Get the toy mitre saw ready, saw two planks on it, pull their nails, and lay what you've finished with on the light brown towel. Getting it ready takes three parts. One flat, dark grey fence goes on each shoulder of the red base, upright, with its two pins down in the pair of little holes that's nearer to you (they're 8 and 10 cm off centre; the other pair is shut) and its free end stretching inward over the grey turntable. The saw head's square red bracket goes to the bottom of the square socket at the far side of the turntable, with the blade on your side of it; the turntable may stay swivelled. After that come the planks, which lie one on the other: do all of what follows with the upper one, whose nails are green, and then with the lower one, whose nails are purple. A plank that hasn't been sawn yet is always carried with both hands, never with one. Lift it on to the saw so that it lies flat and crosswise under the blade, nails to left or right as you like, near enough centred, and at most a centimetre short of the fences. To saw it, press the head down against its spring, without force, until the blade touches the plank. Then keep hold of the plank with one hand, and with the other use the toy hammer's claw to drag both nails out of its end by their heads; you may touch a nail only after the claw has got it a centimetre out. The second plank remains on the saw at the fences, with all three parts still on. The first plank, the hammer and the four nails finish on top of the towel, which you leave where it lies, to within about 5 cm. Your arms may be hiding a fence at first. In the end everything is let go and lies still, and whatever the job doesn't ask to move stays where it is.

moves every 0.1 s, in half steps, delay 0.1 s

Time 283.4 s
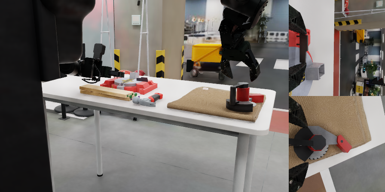C516 R592555496535587535571500430076e545449409 L465568604545528585589499454063e362509549

L499508498
L499508498
L499510498
L500510500
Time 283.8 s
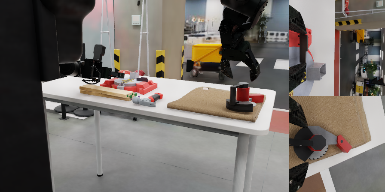C516 R592555496535587535571500430076e545449409 L465569604545528585589499454063e362510549

L500506500
hold
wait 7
R507514510
R516530518
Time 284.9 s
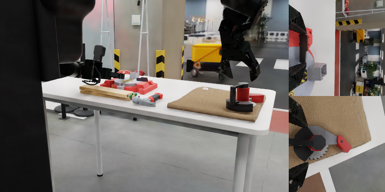C516 R593555496535587536572500430076e545450409 L465570604545528585589499454063e363510549

R517540520
R514542512
R513542510
R513544510
